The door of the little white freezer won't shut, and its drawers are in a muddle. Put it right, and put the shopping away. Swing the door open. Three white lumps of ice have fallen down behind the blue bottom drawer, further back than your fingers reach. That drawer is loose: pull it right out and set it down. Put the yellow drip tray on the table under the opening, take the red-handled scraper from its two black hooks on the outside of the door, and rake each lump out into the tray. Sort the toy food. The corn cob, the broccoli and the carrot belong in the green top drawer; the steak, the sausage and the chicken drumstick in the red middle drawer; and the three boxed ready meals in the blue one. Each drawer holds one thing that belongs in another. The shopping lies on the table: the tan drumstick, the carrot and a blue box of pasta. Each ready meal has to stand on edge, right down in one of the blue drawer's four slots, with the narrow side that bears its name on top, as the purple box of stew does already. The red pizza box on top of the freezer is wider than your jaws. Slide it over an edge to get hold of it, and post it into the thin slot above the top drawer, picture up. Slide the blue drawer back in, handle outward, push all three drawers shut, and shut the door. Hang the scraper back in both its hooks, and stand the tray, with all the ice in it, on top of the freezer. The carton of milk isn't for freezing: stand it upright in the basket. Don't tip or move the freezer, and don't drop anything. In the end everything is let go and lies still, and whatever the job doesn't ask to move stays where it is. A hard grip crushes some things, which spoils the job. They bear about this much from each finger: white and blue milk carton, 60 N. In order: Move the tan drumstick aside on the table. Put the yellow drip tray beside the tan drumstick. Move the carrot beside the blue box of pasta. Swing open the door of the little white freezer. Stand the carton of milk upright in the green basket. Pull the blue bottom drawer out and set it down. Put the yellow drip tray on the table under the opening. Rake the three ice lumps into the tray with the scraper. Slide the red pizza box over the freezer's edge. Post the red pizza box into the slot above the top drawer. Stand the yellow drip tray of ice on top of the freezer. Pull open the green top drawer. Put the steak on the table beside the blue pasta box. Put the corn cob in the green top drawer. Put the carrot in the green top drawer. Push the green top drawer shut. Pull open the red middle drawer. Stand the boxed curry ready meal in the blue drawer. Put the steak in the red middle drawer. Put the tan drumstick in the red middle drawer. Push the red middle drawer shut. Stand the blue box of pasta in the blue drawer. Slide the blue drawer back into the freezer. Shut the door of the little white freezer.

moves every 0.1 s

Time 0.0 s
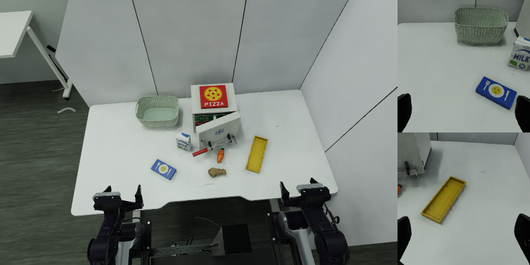C561 R582699309495549587599493509100 L430701307498550587600501502100

R494504503498494499500 L506503506495504500500
R488508505496488498500 L511506512491508499500
R479514510490481496495 L521510523484514500500
R473517513486477494495 L528510532481517500500
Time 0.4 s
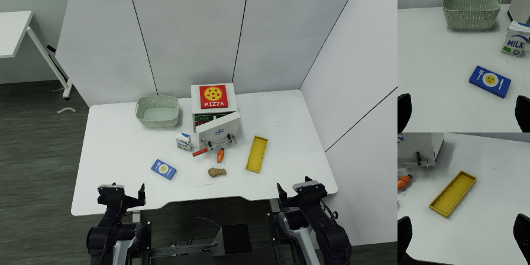C561 R578702311485555582597491523097 L434705311506562578600500492100

R469519515483476492495 L536512542479517502500
R467520515481476492500 L542514548479516503500
R466520515480477490495 L544515553483511504494
R465520516480477489500 L543516555486509505494
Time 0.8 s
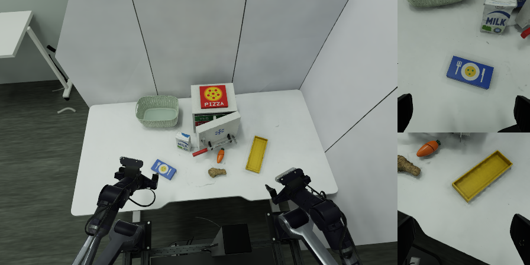C561 R568710315473575561586490551091 L446711326515581557597500474096

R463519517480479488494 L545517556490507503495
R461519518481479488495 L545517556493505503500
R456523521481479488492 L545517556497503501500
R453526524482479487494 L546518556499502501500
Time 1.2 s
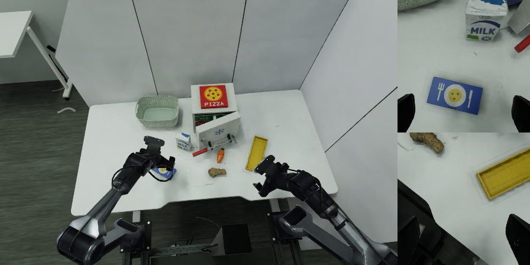C561 R556718320476591534569492572082 L460719344515588545595500468093

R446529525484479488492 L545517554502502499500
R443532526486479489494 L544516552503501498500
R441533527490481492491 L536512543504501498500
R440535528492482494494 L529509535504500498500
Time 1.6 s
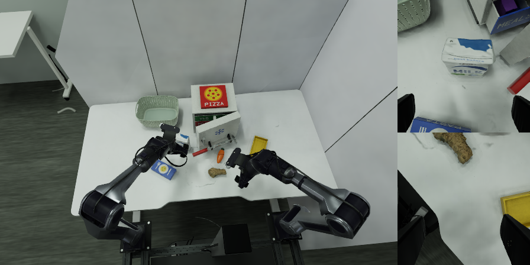C561 R538730328484598512550497586071 L471725360515587546594501467093

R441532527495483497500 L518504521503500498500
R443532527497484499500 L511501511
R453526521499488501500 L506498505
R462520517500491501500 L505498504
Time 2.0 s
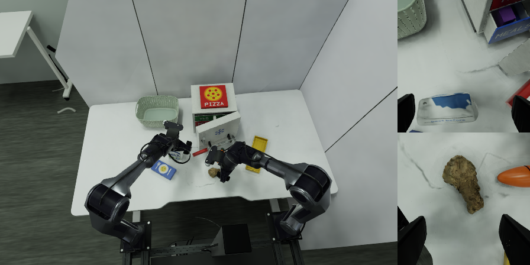C561 R521740335486599506536500593070 L473727363516587547595501467093

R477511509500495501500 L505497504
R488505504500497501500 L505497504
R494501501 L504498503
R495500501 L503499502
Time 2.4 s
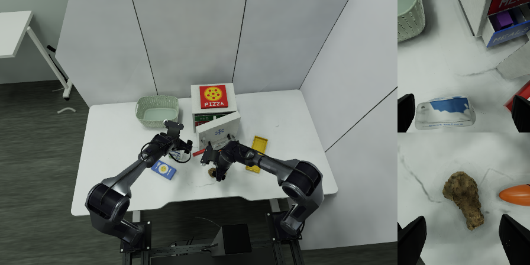C561 R517742337485599505533500594070 L474726364516586548594500467093

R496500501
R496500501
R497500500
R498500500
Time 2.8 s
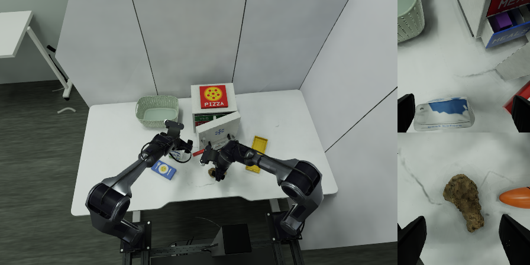C561 R517742337485599505533500595070 L475726364517586548595500467093

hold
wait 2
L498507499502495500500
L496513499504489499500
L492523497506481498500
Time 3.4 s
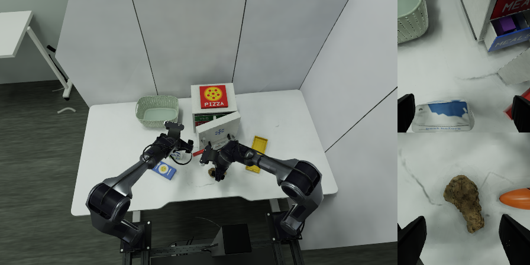C561 R516742337484599505533500595070 L475728364514584552597500474093

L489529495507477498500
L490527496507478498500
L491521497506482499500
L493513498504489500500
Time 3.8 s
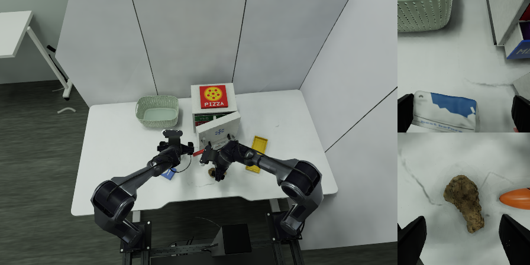C561 R516742337484599505533500595070 L473734364503579561600500495093

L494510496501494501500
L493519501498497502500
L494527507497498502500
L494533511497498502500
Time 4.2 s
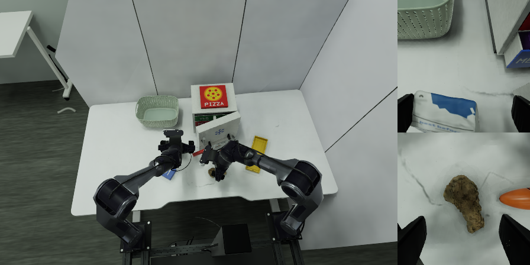C561 R516742337484599505533500595070 L474734368502575566600501496093

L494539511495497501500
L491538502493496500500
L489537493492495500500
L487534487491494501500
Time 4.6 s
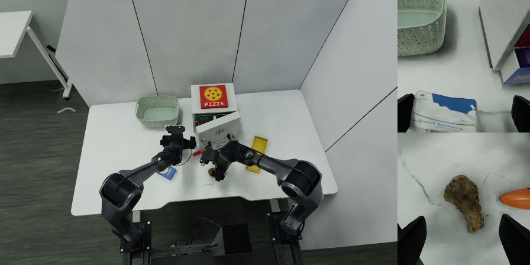C561 R516742337484599505533500595070 L475734374505573569600500493093

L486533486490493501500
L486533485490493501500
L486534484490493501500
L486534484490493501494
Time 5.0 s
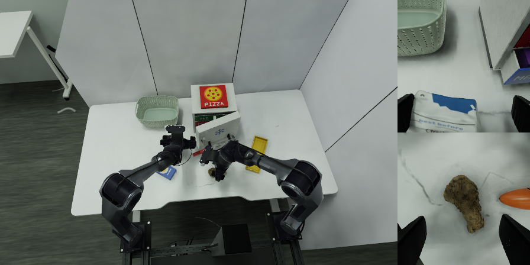C561 R516742337484599505533500595070 L475734374505573569600500493092

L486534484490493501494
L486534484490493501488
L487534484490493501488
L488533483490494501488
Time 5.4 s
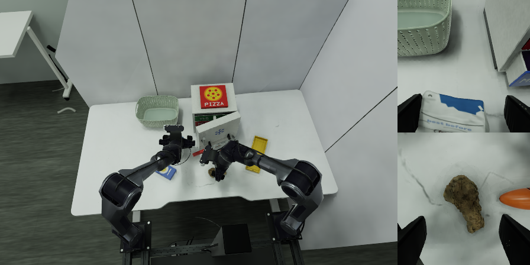C561 R516742337484599505533500595070 L473735374503573569600501494076

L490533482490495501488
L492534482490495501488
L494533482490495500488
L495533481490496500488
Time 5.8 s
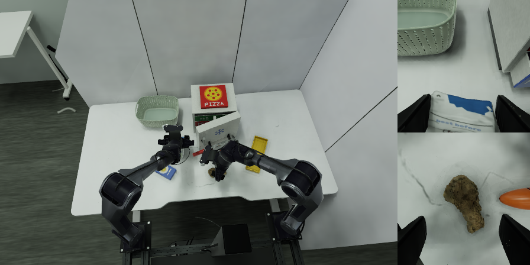C561 R516742337484599505533500595070 L472735375502573568600501496059

L495533481490496500488
L496530482491497500488
L496530482491497500488
L496530482491497500488
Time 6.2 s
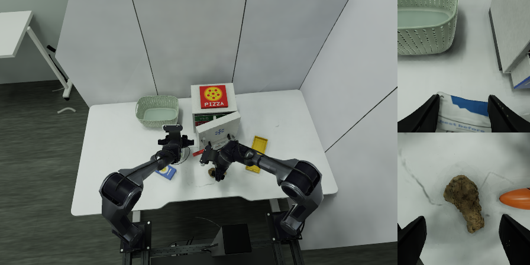C561 R516742337484599505533500595070 L472735375502573568600501497043

L496530482492498501488
L497530482492498501488
L497529482492498501488
L498529482491499501488
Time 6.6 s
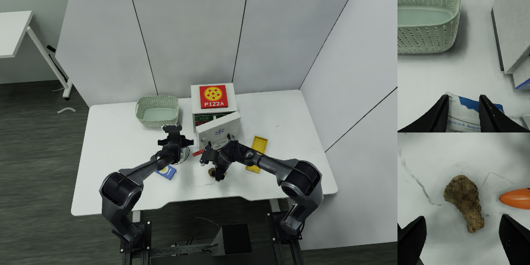C561 R516742337484599505533500595070 L472735375501573568600500499026

L498526483492500501488
L499524483493500501488
L498529482492500502489
L498525484493500502492
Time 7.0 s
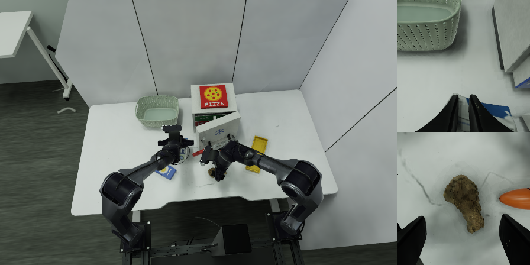C561 R516742337484599505533500595070 L472736374501574568600499500008

L498524484493501502494
L497523485493501502495
L494521487494500503500
L495502499
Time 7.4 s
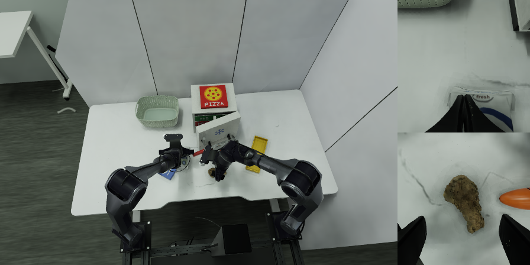C561 R516742337484599505533500595070 L471749366500582557600500500000

L500482511505501500500
L502481512506501500504
L501483510505501500500
L499488507504500500500
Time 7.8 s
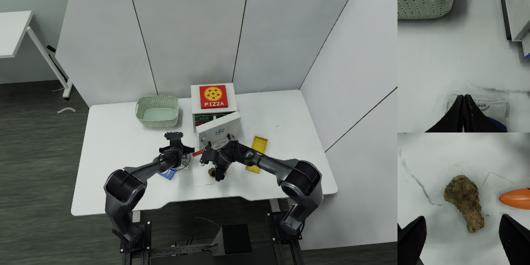C561 R516742337484599505533500595070 L472745368501580560600499499000

L498494504
L497498502
L498499501
hold
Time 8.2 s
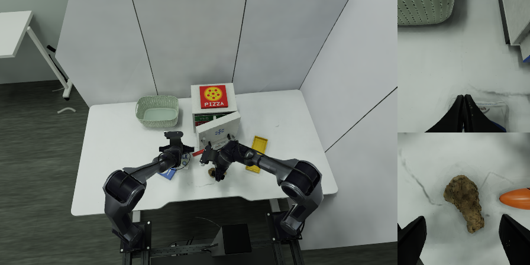C561 R516742337484599505533500595070 L472744369501579561600500498000

hold
R511492503503505503500 L499490491499500500538
R521483506506511506500 L499479483499500500538
R537471511509519510492 L498469473499500501540
R548463515512525512492 L499466465498501501540
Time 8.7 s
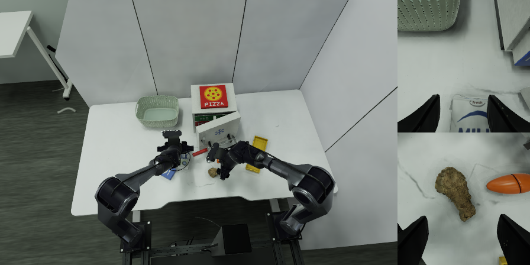C561 R523736339478597514543497590064 L472735365501578563600499500053

R555459517513528513491 L498472465498501501540
R556457517514528514494 L498477469497501502528
R557457517514528514492 L498490479497501502512
R557457516514528514495 L499499488497501502500
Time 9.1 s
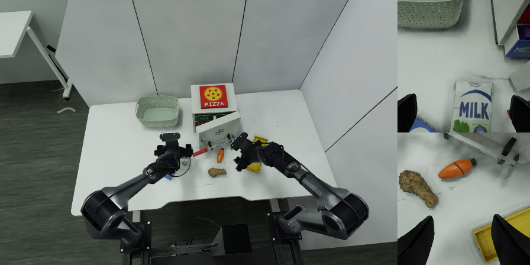C561 R539723344471590534567493574055 L471726358500578562600499501089

R556458515513528515495 L500504494
R554459514513528515500 L502504496
R544467511511522512500 L502504496
R535474508509517509500 L503504496
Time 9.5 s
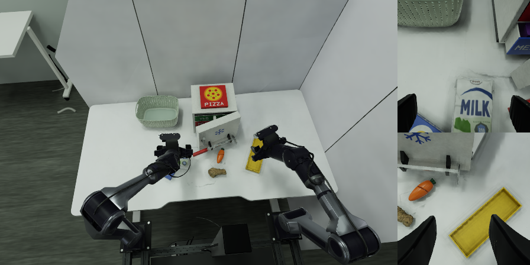C561 R557709351471578556588499547050 L471726357500579562600500501089

R521486504505510505500 L502504497
R510494501502505502500 L501503498
R504498500 L500503498
R503499500 L499502499
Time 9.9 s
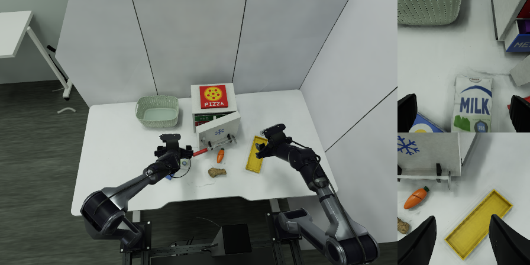C561 R560706351472575560590500543050 L471727356500579561600500500089

R503499500
R503499500
R503499500
R502500500
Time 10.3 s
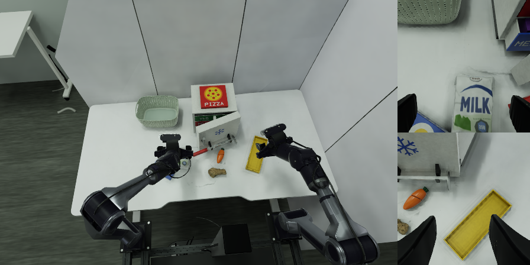C561 R560706352472575560591500542050 L471727356500579561600501500089

hold
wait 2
R500509501498505500500 L503502495498505504500
R499518503495511500500 L506504490496511508500
R497531507492518500489 L510507483493519513500
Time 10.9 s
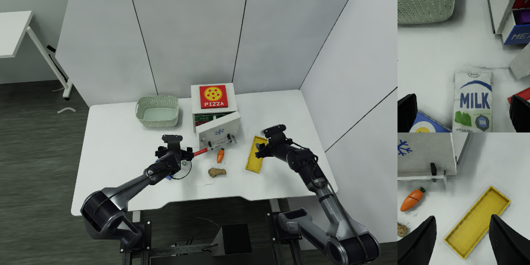C561 R561709352477577560594501534048 L472728354501581559600505492089

R496540509489522500489 L512508479491524516500
R495546510488526501487 L514508477490527517494
R495548510488527500492 L516508477490528517494
R495548510488528500489 L518509478489530516493
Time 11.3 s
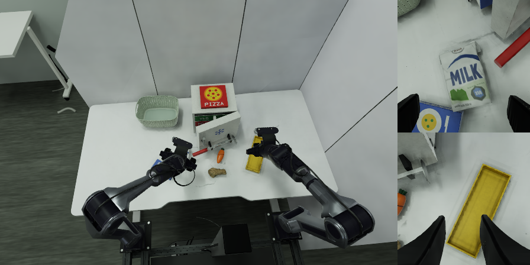C561 R560724355494585553600503505031 L477731346501588548590520461083

R495547510487528500492 L519509479488530515500
R495544510488527500493 L522509482488531513495
R495542509488526500500 L524509483488531512500
R496534507490521499500 L527509486488532510500
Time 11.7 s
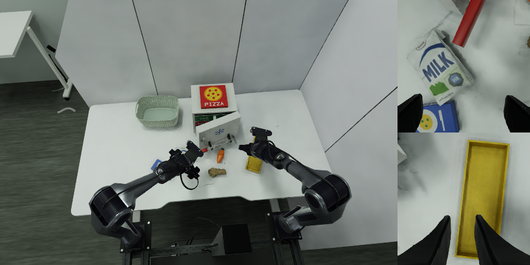C561 R558738358508591541597503474023 L483734340502594534568524430078

R497527505492516499500 L529508488488533508500
R499515502495509498500 L532508491487533505495
R500508500497504498500 L535508492488534504495
R500503499 L537508495488534502500
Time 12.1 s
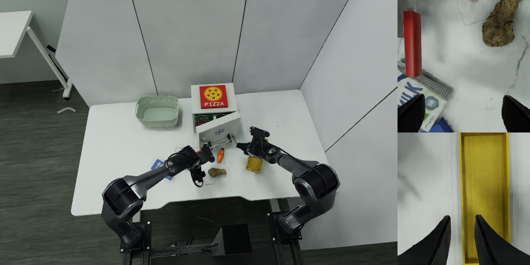C561 R557743359512593535593502463022 L494737338507598519535515408074

R500502499 L538508497489534500500
R500502499 L537508497490533498500
R500502499 L536508498490532496500
L529506499492527495500
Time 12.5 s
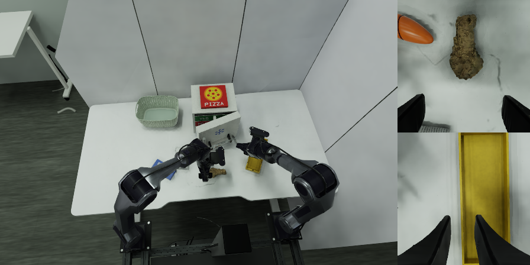C561 R557743359513593535593500464022 L506741337514599504499504400074

L523504500494522495500
L513502500496512497500
L506500501498505499500
L502499501
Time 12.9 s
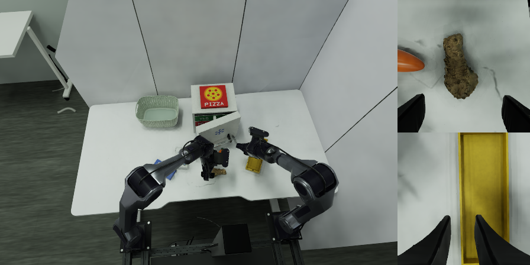C561 R558744359514593534593500464022 L510742337517599498484500401074

L501499502
L501499502
L501499502
hold
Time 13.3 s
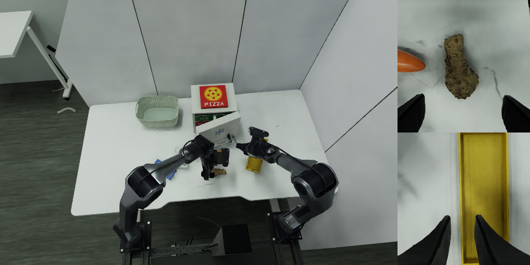C561 R558744359514593534593500464022 L510742338517599497484500401074

hold
hold
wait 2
L502512500500499499493
L504524500500498500493
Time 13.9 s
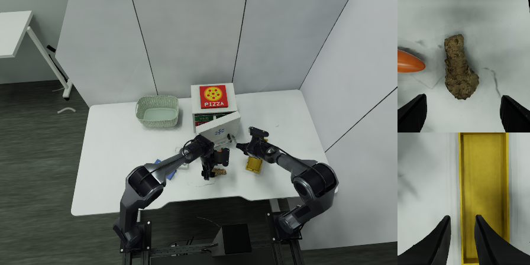C561 R558744359514593534593500464022 L510743338517599497484499401069

L505535500500497500495
L507540500501497500500
L507538500501496499500
L508535499501497499500
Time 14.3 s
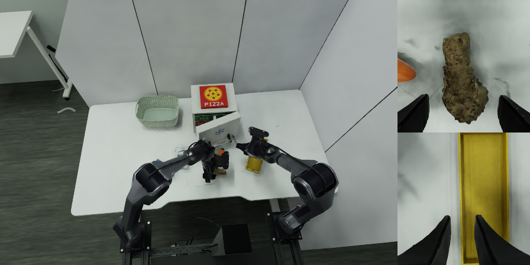C561 R558744359514593534593500464022 L511755338516599497488499401066

L506523498
L504512498
L503504498
L503502498
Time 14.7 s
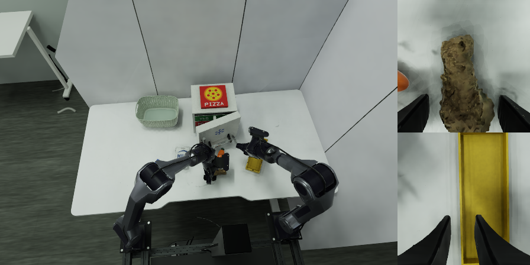C561 R558744359514593534593500464022 L512759338516599497489499401066

L502502497
L501502498
L500501498500499500460
L500500499500499500460
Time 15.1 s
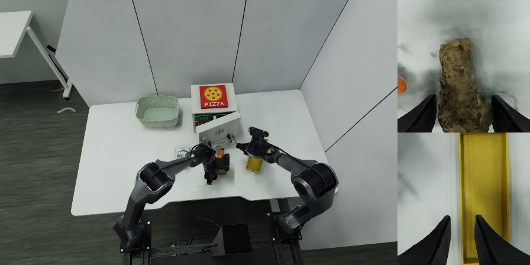C561 R558744359514593534593500464022 L513759338517599498489500401048

L500500499500500500460
L500500500500500500460
L500501500500500500460
L499501500500500500460
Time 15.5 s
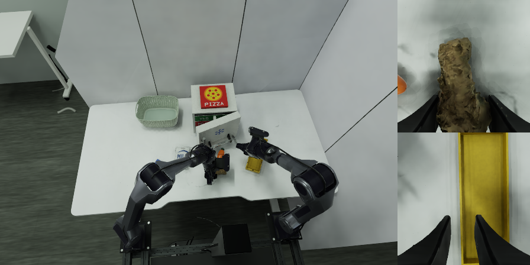C561 R558744359514593534593500464022 L513759338517599498490500401044

L500500500
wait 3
R500491498503495500500 L500488500
R501482496505490500500 L499475500
R502473494508484500509 L501469486
R503468493509480500509 L503465475
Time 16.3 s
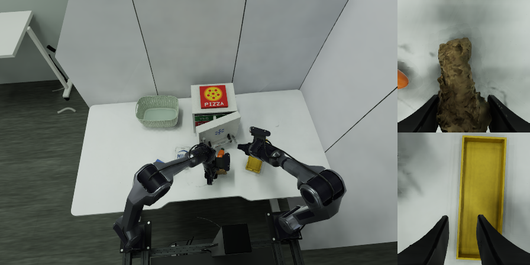C561 R558738358510591540597501474028 L513754336518598498490500400044

R503467493510478500510 L505484467
R503466493510478500506 L503504463
R502478495507486501500 L500509476
R502477495507486501507 L501515491
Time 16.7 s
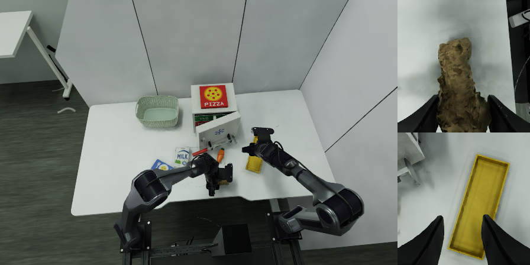C561 R559728356500587550600501497037 L514755324516599496489498401043

R502474494507484501506 L503519501
R503468493509480501508 L503515504
R502467492510480501506 L502509503
R500477494507486501500 L502502502
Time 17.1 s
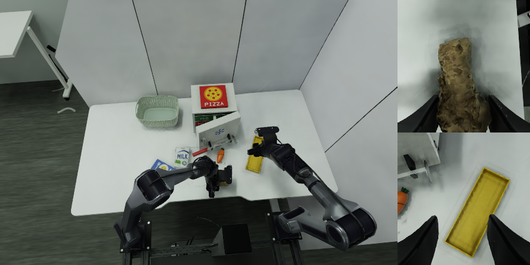C561 R560718354489582556599502517047 L514759325516599498490499400043

R500480495507488501500 L502499502
R501481496506489502500 L502499502
R502480496506489501500
R500483497505491501500
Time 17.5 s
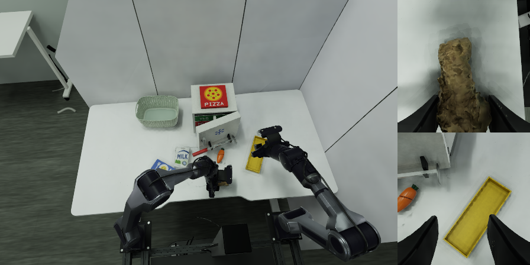C561 R560714353482580558596501528047 L514759325517599498490499400043

R500484498505493501500 L501499501500500500514
R501485499505494502500 L501499501500500500512
R501486499505494502500 L501499501500500500510
R500486499504495502500
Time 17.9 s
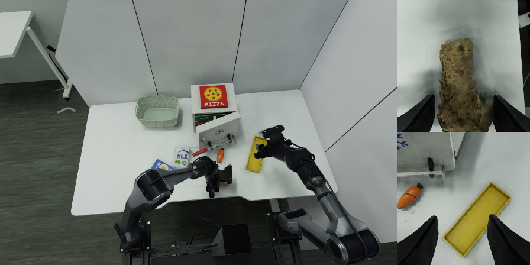C561 R561710352476577559593500537047 L515759325517599498490500400054

R500486499504495501500
R500486499504496501500
R500489500504497501500
R500492501503499502500
